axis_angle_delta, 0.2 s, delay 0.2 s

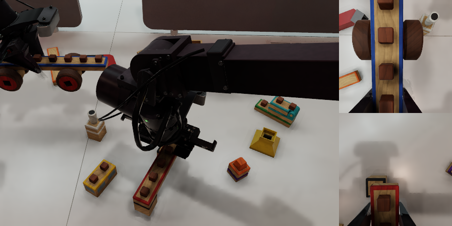R 261 25 75, 30 -15 -94, -43 -90 1, 31. L 421 312 144, -1 -37 -93, -100 0 1, 31. Camera -74 40 533, 68 -2 -74, 0 -100 2

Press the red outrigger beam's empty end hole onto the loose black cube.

right position: 0.6 1.1 -0.7; rotation: -0.60 0.18 -0.78 1.0; gripper: 0.0
left position: 0.0 0.0 0.0; rotation: 0.98 -0.13 -0.18 0.1; gripper: 0.0
